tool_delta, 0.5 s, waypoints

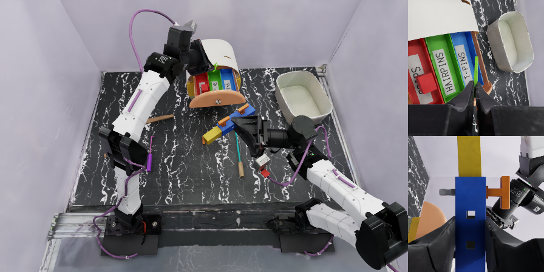R 75 639 408, -100 -2 8, 2 -100 -2, 32. L 6 623 642, 51 51 69, 81 -56 -17, 3. Camera 951, -2 86 50, 100 3 0

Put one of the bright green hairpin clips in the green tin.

R500500500500500500468 L481470544516496511497
